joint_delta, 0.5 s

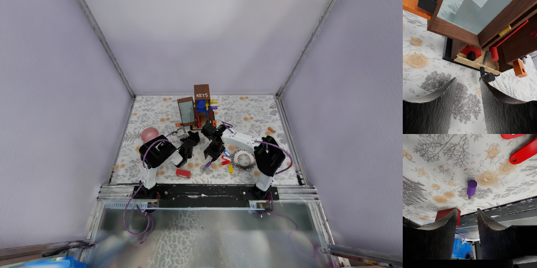R joints 47 102 74 -59 -7 85, 179 -28 76, -5 12 -99, -61 -79 -7, 35. L joints -45 114 32 69 -41 -46, 366 68 52, 99 -7 -15, 3 -80 59, 40. Camera -173 -1 957, 51 2 -86, 1 -100 -2

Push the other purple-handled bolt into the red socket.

R510530495500507512501 L500500500500500500501
